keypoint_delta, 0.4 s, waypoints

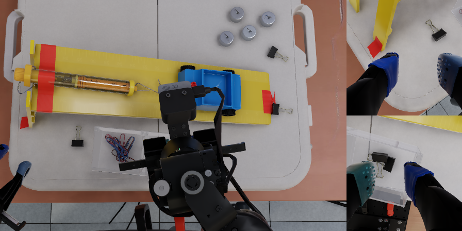R -4 556 41, -7 96 26, 99 2 16, 24. L -252 544 20, 42 68 61, 82 0 -57, 37. Camera 638, -2 99 16, 100 2 0

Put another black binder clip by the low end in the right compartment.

R609498540482497477458496510 L500500500496500502504500497
